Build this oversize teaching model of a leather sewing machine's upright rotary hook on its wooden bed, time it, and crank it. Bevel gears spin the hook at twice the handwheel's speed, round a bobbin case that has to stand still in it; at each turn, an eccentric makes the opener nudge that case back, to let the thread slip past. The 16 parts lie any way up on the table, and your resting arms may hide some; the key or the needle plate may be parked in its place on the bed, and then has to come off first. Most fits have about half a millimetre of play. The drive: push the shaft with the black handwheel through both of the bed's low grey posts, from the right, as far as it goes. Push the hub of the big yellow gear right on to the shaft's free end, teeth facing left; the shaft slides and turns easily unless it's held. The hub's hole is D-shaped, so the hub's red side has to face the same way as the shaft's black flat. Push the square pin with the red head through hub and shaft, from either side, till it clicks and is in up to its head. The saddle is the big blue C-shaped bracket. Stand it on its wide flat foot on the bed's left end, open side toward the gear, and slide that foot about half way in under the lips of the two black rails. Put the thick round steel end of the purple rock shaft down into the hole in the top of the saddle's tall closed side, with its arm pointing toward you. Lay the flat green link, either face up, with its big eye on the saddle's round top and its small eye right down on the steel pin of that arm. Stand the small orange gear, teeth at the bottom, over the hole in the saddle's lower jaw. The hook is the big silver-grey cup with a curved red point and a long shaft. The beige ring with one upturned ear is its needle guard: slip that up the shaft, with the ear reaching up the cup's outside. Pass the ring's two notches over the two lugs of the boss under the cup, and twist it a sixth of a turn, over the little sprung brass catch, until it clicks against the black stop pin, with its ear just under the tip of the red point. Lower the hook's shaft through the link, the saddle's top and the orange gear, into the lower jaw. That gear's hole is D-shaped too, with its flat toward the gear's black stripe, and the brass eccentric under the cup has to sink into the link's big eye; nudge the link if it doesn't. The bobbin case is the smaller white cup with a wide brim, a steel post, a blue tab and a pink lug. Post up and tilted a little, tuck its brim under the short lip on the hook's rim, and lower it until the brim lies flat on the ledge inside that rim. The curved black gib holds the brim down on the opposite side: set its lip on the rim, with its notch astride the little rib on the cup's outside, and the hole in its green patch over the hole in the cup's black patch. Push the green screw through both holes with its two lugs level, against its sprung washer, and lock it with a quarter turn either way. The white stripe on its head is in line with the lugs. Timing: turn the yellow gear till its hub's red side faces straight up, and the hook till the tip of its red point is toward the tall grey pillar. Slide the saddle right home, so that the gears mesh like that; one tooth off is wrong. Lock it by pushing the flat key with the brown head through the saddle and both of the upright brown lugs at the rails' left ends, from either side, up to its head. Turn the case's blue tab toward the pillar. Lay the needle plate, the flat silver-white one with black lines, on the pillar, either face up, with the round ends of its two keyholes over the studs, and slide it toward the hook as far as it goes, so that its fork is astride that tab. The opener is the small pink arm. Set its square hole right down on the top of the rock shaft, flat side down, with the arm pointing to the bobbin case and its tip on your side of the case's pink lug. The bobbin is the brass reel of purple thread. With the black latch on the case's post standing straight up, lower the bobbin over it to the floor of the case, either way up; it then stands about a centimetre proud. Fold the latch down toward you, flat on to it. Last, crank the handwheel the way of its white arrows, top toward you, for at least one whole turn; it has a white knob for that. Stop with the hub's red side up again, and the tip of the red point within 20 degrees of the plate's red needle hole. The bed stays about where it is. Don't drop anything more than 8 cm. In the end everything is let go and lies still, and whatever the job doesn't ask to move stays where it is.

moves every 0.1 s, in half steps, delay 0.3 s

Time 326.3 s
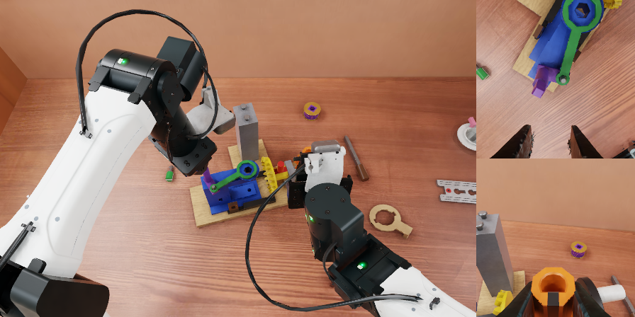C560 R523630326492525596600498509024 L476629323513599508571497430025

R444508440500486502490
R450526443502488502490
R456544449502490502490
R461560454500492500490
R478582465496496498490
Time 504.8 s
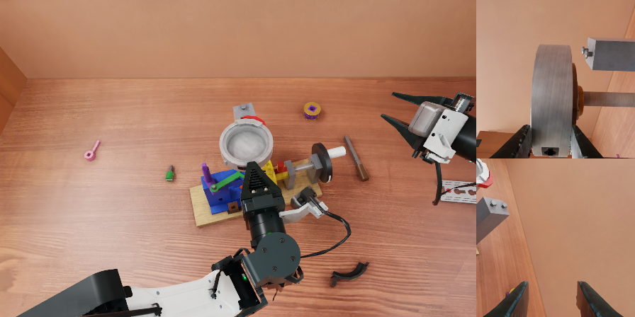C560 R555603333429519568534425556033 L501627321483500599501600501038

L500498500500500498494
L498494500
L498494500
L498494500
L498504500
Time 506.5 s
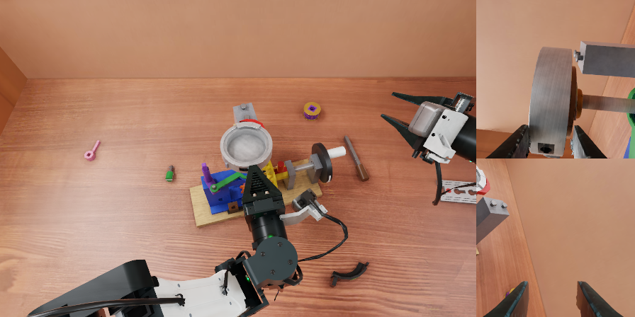C560 R555603333429519568534425556033 L502632321484498599504600502029

L496524498496498506500
L496526498497498508500
L494524498495498508500
L494524496495498510500
L494524496495498508500
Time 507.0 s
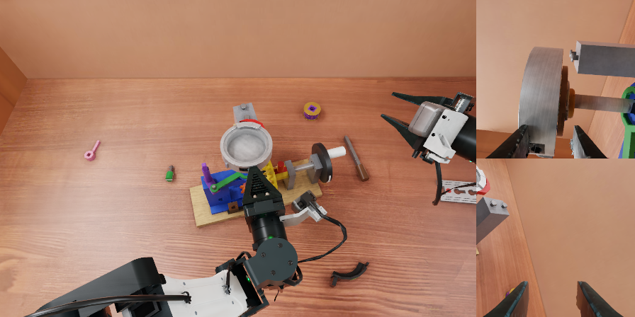C560 R555603333429519568534425556033 L502633321484498599505600503029

L494522496495498508500
L494520496497498508500
L494520496496498506500
L494522498495498508500
L494524498495498510500
L494522496495498508500
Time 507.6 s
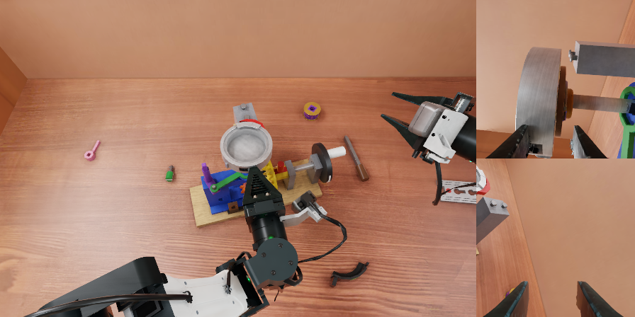C560 R555603333429519568534425556033 L502633321484498599505600503029

L494520496496498506500
L494520496496498506500
L494522498495498508500
L494522496495498508500
L494522496495498508500
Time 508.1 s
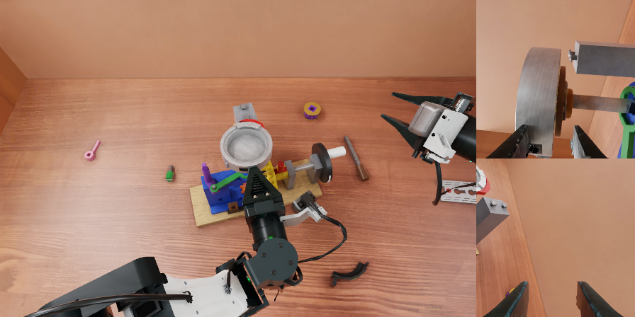C560 R555603333429519568534425556033 L502633321484498599504600502029

L494520496496498506500
L494520496496498506500
L494520496496498506500
L494520498496498506500
L494520498497498508500
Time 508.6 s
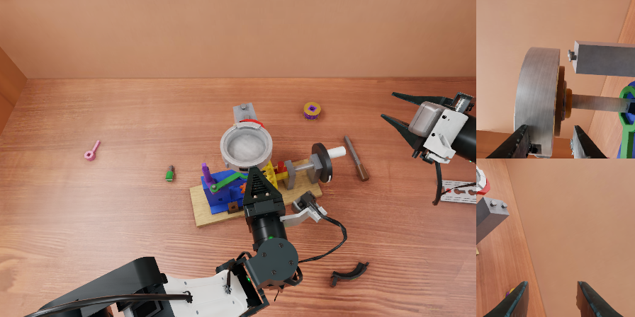C560 R555603333429519568534425556033 L502633321484499599504600502029

L494522496495498508500
L494524496495498508500
L494522498495498508500
L494520496496498506500
L494520496496498506500
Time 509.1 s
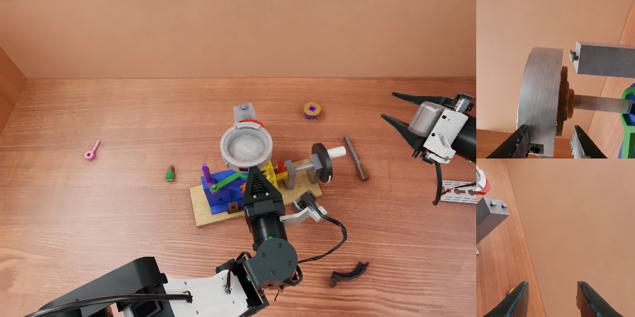C560 R555603333429519568534425556033 L502633321484499599504600502029

L496516496498500506500
L496512496500502506500
L498512494502502506500
L500516496503504510500
L502522496499504514495
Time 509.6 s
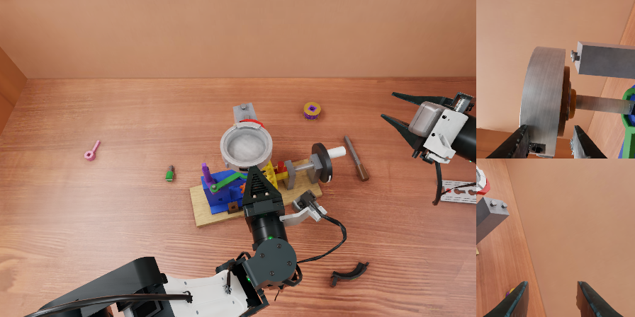C560 R555603333429519568534425556033 L501631321484496599509599505029

L502526498495502518495
L502526498495502516494
L502524498495502514494
L502524498495502512494
L502522498495502510494
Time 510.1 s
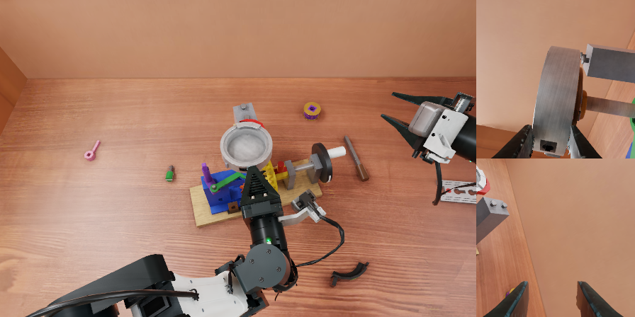C560 R555603333429519568534425556033 L501631321485494599509599508023

L502522498495500510494
L500522498495500510494
L500520498495500510495
L502520498495500510495
L500520498495500510495
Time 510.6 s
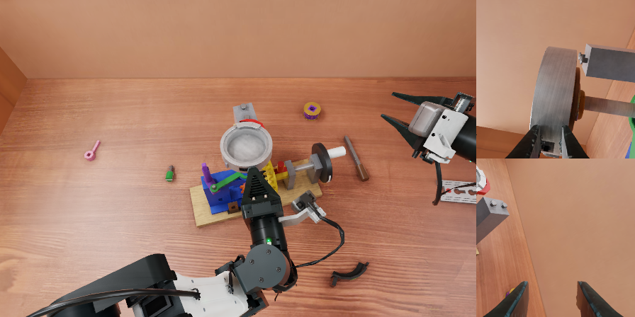C560 R555603333429519568534425556033 L502631321485494599508599508012

L500520498495500510495
L500520498495500510500
L500520498497500508500
L500518498497500508500
L500520498495500510500
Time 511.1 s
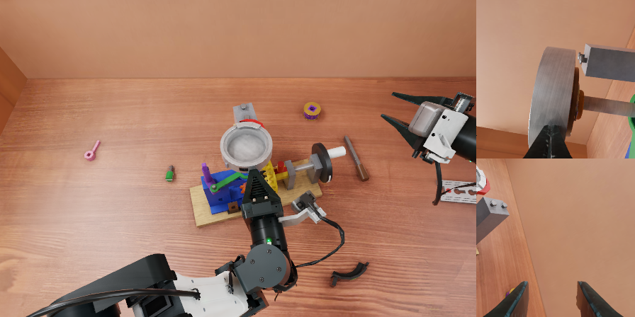C560 R555603333429519568534425556033 L502631321485494599507599507000

L506524500495486510500
L512524501495472510500
L504522502495488510500
L490522499491508515500
L482512495495512508500
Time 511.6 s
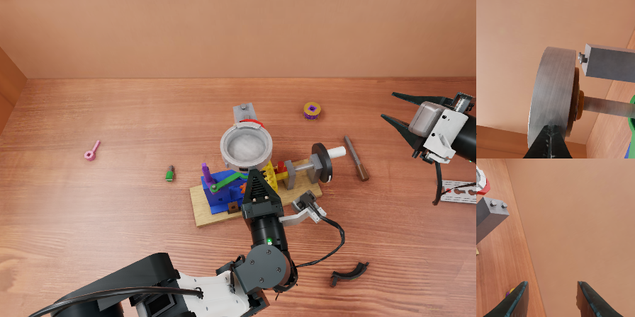C560 R555603333429519568534425556033 L502631321481493598510599509000

L486498495500524496500
L486498499502530496500
L486502499500528498500
L500504500500510498500
L512506501498494498500
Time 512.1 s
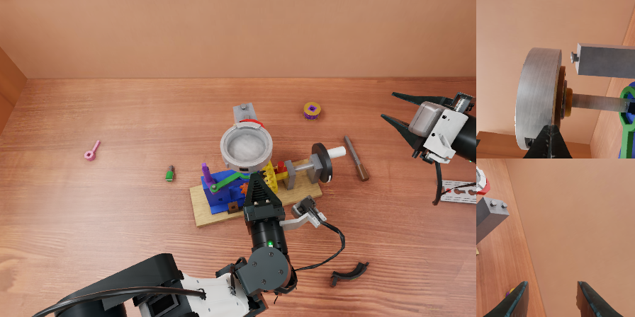C560 R555603333429519568534425556033 L501634320490495599502600506000

L514508501498480500500
L510508503498482500500
L502512500496486504500
L496512498494490504500
L500510498496492504500
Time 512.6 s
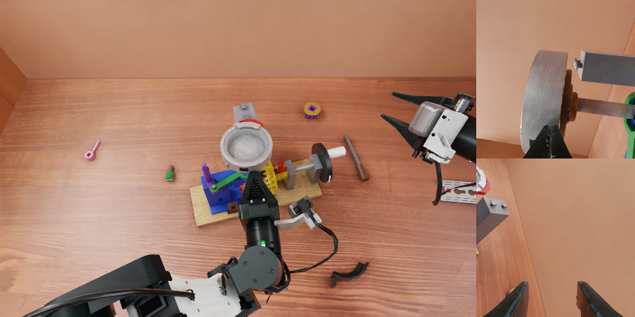C560 R555603333429519568534425556033 L502633321491493599506600507000

L502508498496494504500
L502506498
L504508500
L504508500
L504508500
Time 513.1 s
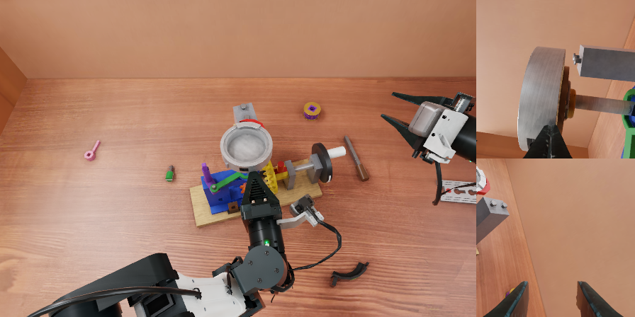C560 R555603333429519568534425556033 L501633321488494599505600506000

L504508500
L504508500
L502508498
L502508498
L504508498
L504508500
L504508500
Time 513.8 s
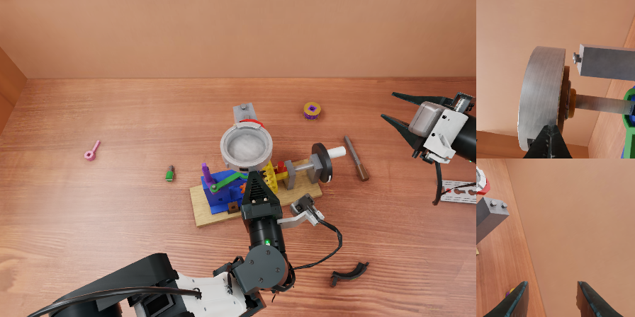C560 R555603333429519568534425556033 L501633321487494599505600506000

L502508500
L502508500
L502508500
L502508500
L502508500
L502506500
L502504498
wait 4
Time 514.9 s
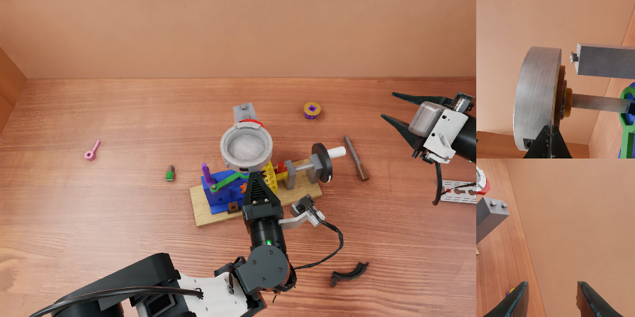C560 R555603333429519568534425556033 L502634321486495599503600505000

L502502500500500500529
L502502500500500500529
L500500500500500500516
L500498500
hold
hold
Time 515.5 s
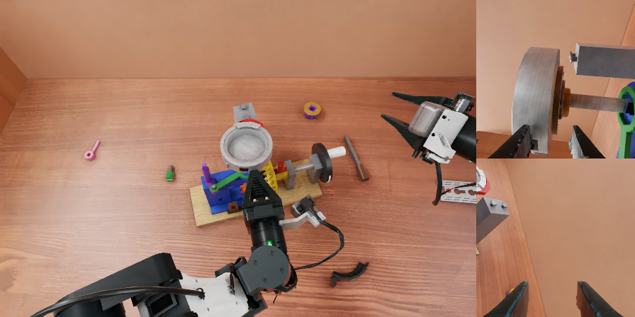C560 R555603333429519568534425556033 L502634320486495599503600505027

L500506500
L500514500
L500518500
L498518500
L496514500
L496514498500500502500
L496516498
L496516498
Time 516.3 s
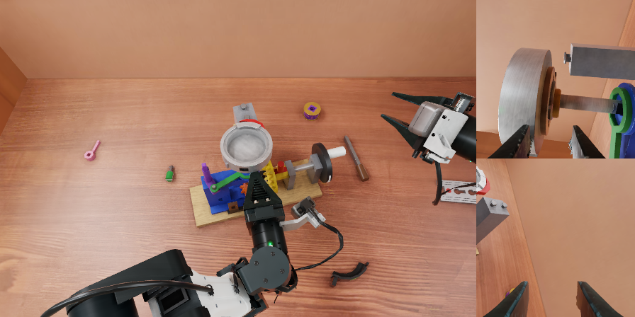C560 R555603333429519568534425556033 L502637321486495599503600505027

L494514498
L494508498
L494504498
L494504498
L494504498
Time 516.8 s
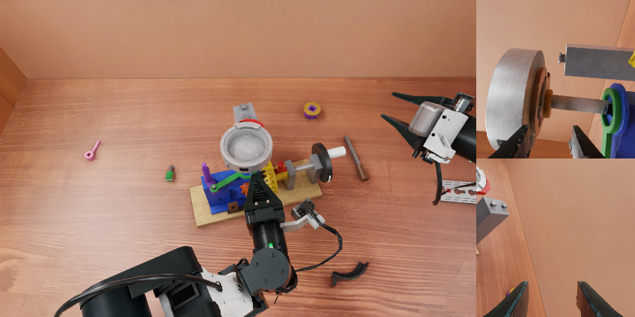C560 R555603333429519568534425556033 L502639321486495599503600505027

L494504498
L494504498
L494504498
L494506498
L494506498
L496506498
L496506498
L496504498
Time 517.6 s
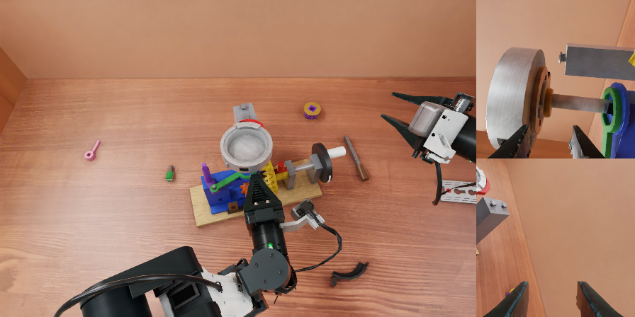C560 R555603333429519568534425556033 L502639321486495599503600506027

L496506498
L496506498
L496506498
L496504498
L496504498
L498504500
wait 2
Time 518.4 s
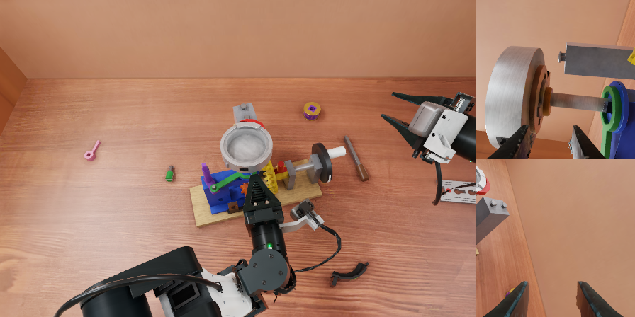C560 R555603333429519568534425556033 L502639321486495599503600505027

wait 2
L499498488498500500508
L498494476496500500508
L495476478492502501508
L487450489493502492500
L484428497497502480506
L486428499496502476500
L491444511498504476500
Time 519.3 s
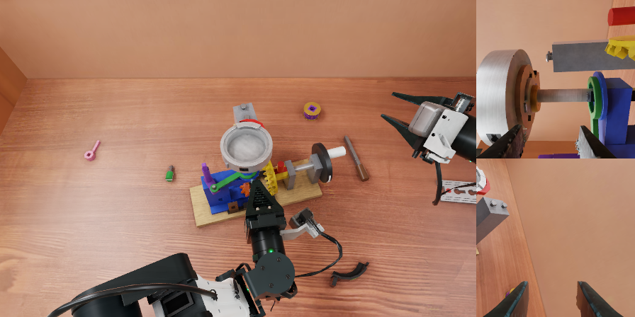C560 R555603333429519568534425556033 L502640318487501599491600498039

L497448522504504472500
L504456526504502474500
L508464526505502482500
L508462524507502480500
L506464524507502482500
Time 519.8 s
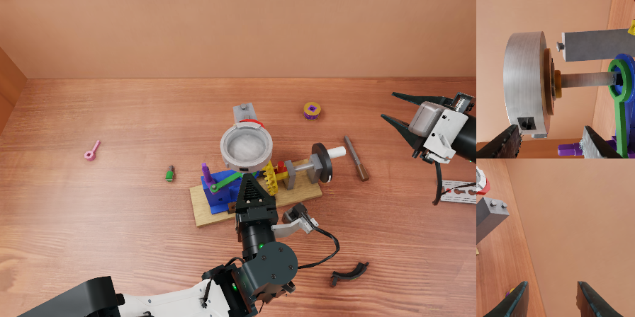C560 R555603333429519568534425556033 L498635318487506599493599493042

L506468526505502486500
L508470526505502486500
L508470526505502486500
L507472522505502488500
L507472520505502488500
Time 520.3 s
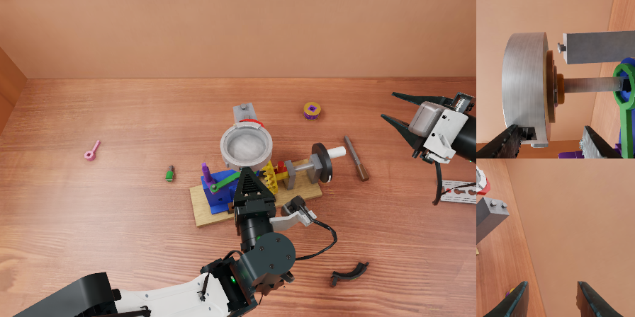C560 R555603333429519568534425556033 L498634321488506599495600493042

L507472520505502488500
L505474518503500488500
L505474518503500488500
L505472518505500488500
L505472518505500488500
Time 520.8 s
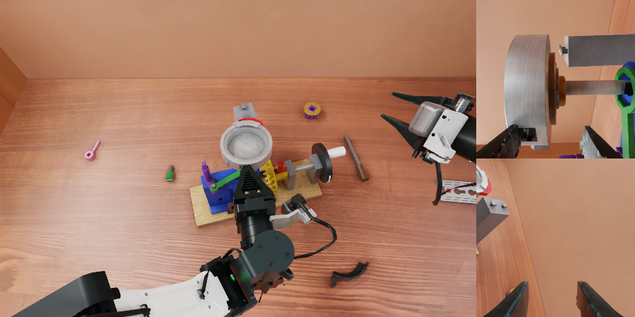C560 R555603333429519568534425556033 L498634321488506599496600493042

L505474518505500490500
L507474510503502490500
L510474501503502490500
L510472501503502490500
L510472495505502490500
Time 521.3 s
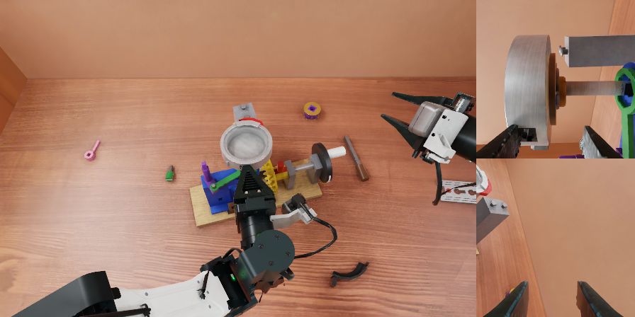C560 R555603333429519568534425556033 L498634321488506599497600494042

L509470491505502488500
L507470491505500488500
L505470488503500488500
L503470486503500488500
L503466486505498486500
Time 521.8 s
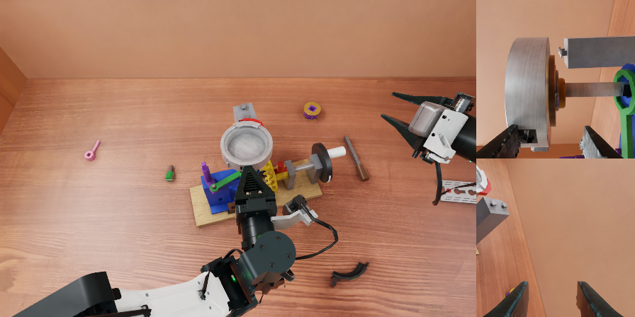C560 R555603333429519568534425556033 L499634321490506599496600493042

L501468490507498485500
L500472494505498488500
L500474496505498488500
L500476496503498490500
L500476496503498490500
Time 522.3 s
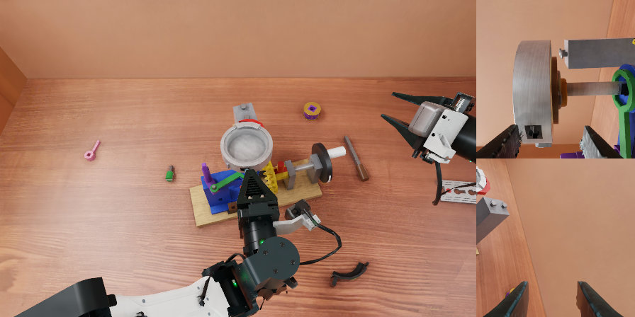C560 R555603333429519568534425556033 L500633319490506599497600493042

L500476498503500490500
L500474498505500488500
L502474498505500488500
L502474498505500490500
L500476498503500490500
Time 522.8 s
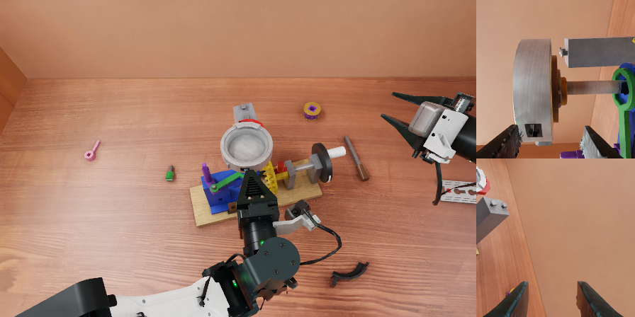C560 R555603333429519568534425556033 L500634319489506599496600493042

L500478498503500492500
L500478498503500492500
L500478498503500490500
L500476498503500490500
L500476498503500490500
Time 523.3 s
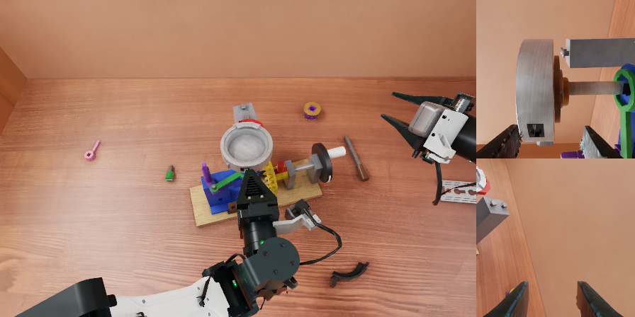C560 R555603333429519568534425556033 L500633319489506599497600494042

L500476498503500490500
L500476498503500490500
L500476498503500490500
L502478498503500490500
L502484500503500492500
L502484500503500492500
L504484500504500494500
L502484500502500494500
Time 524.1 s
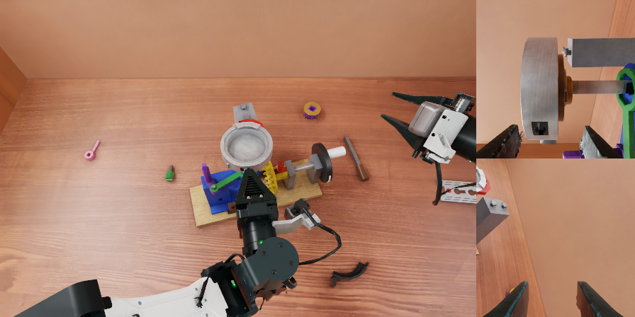C560 R555603333429519568534425556033 L499632319489506599498600494042

L502486500502500494500
L502484500502500494500
L504482500503500492500
L504482500503500492500
L502484500503500492500
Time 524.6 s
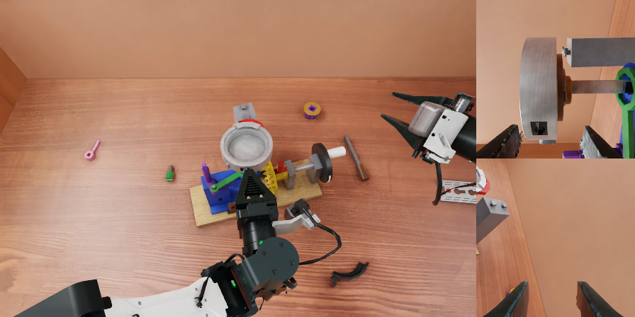C560 R555603333429519568534425556033 L499633319489506599498600494042

L502486500504500494500
L502486498504500494500
L502488498
L502490498
L502490498
L502490498
L502490498
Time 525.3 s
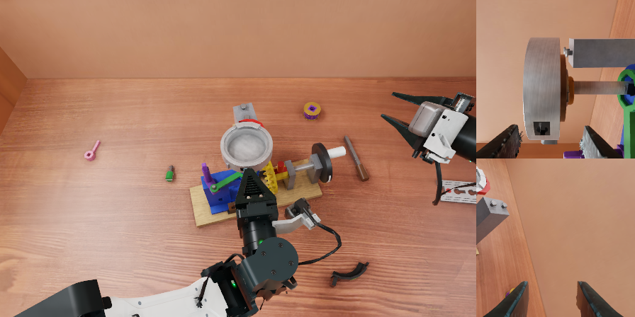C560 R555603333429519568534425556033 L500632318490505599499600494042

L502492500
L500492500
L500492500
L500494500
L500492500
L500490500
L500490500
L502490500
L502490502
L502490502
L502490502
L500490502
L502490502
L502490502
L502490502
L502490502
L502490502
L502490502
L502490502
L502492502
L502494502
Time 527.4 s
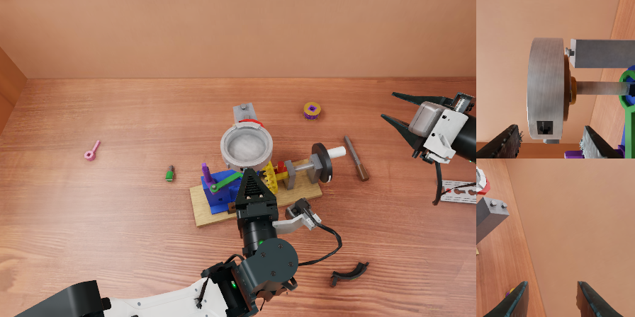C560 R555603333429519568534425556033 L500631318490505599500600495043

L500496500
hold
hold
hold
hold
hold
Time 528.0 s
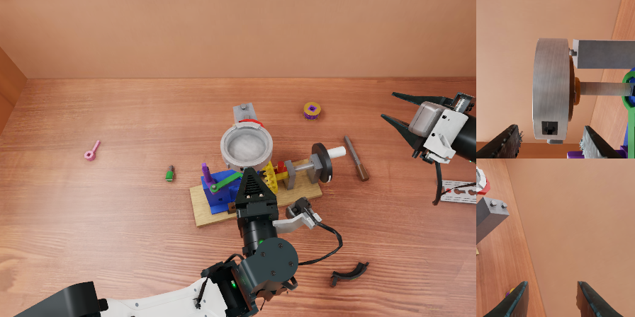C560 R555603333429519568534425556033 L500630318490505599501600495043

L499498508500498498500
L497498514
L497500518
L497504520
L496506526500498500500
L498508528
L502510528
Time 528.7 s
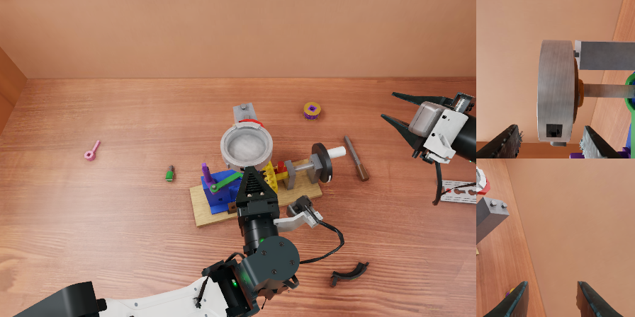C560 R555603333429519568534425556033 L500629319489505599501600496043

L504516526496500504500
L503516522
L505516516
L503516514
L503516514
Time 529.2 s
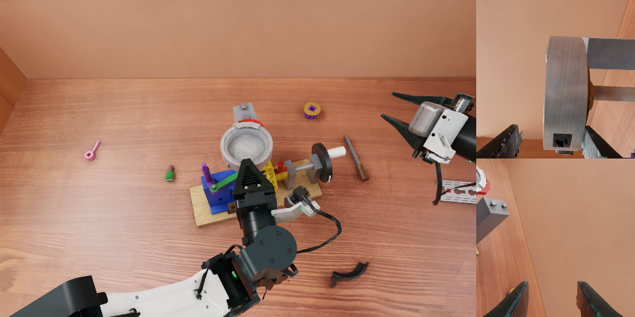C560 R555603333429519568534425556033 L499628322486504599502600496043

L503516514
L503516512
L503516512
L503516512
L503516512
L503516512
L503514510
L502508506
L502504502
hold
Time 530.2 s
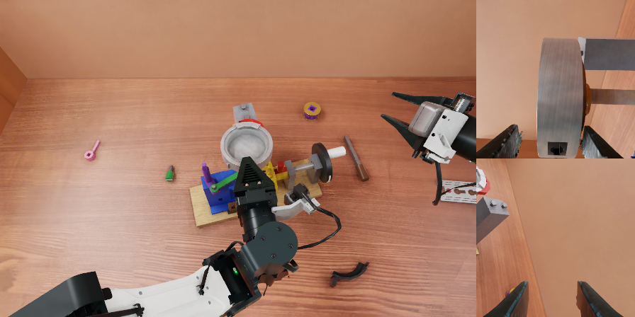C560 R555603333429519568534425556033 L499630324486505599501600495043

hold
L500502502500500500460
L500502502500500500460
L500500500502500498475
L500500500502500498474
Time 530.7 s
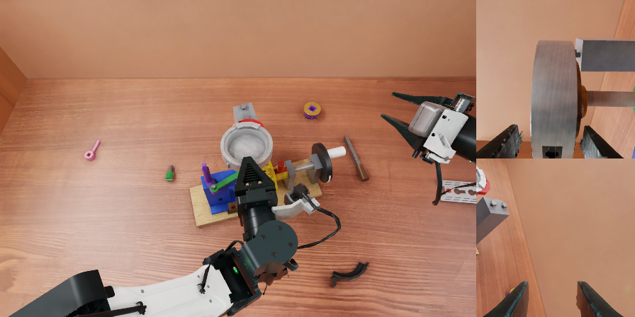C560 R555603333429519568534425556033 L499630324487505599500600495026

L500500500500500500474
hold
hold
hold
hold
